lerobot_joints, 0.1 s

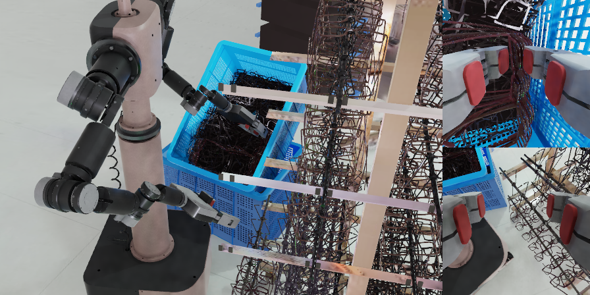R joints -120 24 -137 118 -55 -9 -98, 332 -232 674, 43 58 -69, 74 -67 -11, 105. L joints -72 -101 126 -82 66 67 -110, 452 437 578, 57 39 -72, 73 -64 23, 29. Camera 448 -1503 1821, -8 82 -56, 100 10 0
{"right_j1.pos": -120.2, "right_j2.pos": 24.4, "right_j3.pos": -137.4, "right_j4.pos": 117.5, "right_j5.pos": -55.0, "right_j6.pos": -8.7, "right_j7.pos": -98.5, "right_grip.pos": 99, "left_j1.pos": -72.1, "left_j2.pos": -100.9, "left_j3.pos": 125.5, "left_j4.pos": -82.2, "left_j5.pos": 65.6, "left_j6.pos": 67.0, "left_j7.pos": -110.4, "left_grip.pos": 27}

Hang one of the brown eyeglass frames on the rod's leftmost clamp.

{"right_j1.pos": -120.2, "right_j2.pos": 24.4, "right_j3.pos": -137.4, "right_j4.pos": 117.5, "right_j5.pos": -55.0, "right_j6.pos": -8.7, "right_j7.pos": -98.5, "right_grip.pos": 98, "left_j1.pos": -72.5, "left_j2.pos": -102.2, "left_j3.pos": 125.6, "left_j4.pos": -82.0, "left_j5.pos": 65.6, "left_j6.pos": 69.0, "left_j7.pos": -109.4, "left_grip.pos": 25}
